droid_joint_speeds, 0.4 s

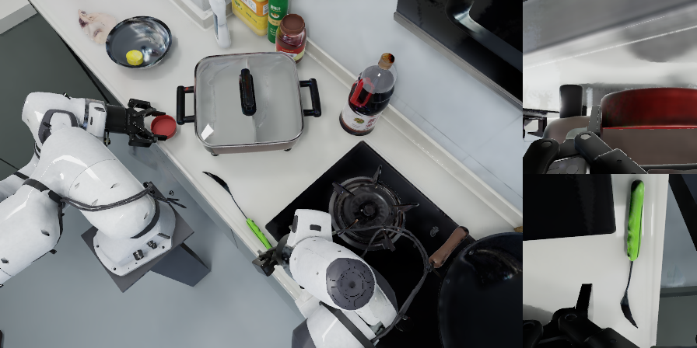R joints -35 18 92 -151 -39 171 4, 199 92 169, 4 42 -91, -100 9 0, 87. L joints 3 -78 122 -160 49 130 91, 208 575 52, 71 -47 -52, 55 83 0, 75. Camera 72 2 979, 25 27 -93, 74 -68 0

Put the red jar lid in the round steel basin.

[0.00, 0.00, 0.00, 0.00, 0.00, 0.00, 0.00, 0.00, 0.07, -0.01, -0.16, 0.01, -0.05, 0.01, -0.15, 0.60]
